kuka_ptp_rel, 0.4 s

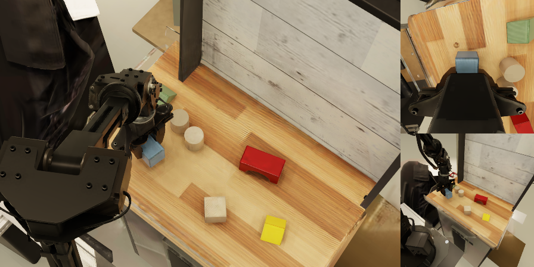R joints 30 11 32 2 49 -51, 239 131 37, -4 -2 -100, 98 -21 -4, 28. Camera 11 -147 849, 32 25 -91, 62 -79 0

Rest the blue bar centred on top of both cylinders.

PTP_REL {A1 -4.99, A2 -0.87, A3 -6.71, A4 -0.20, A5 7.95, A6 -3.54}
GRIP(0.3)
